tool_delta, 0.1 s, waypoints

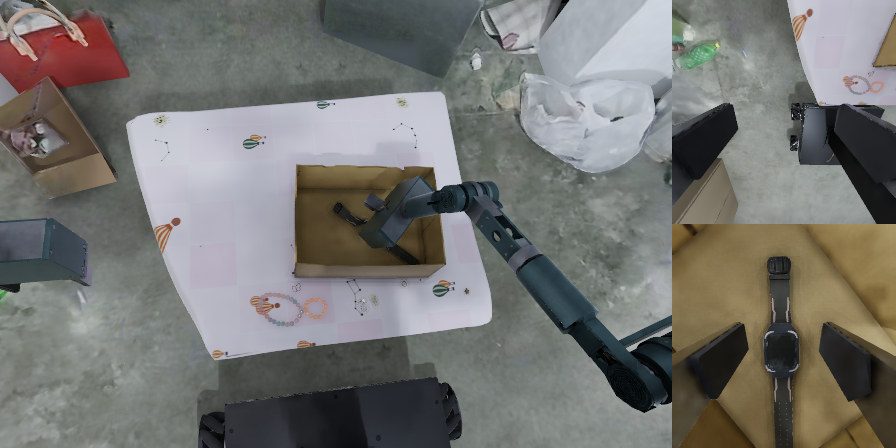R 171 860 341, -30 93 22, 60 1 80, 57. L -316 574 125, -1 100 1, 99 1 12, 80. Camera 919, 10 93 35, 99 -11 0

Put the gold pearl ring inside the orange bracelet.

R503496477500500497499 L498498500
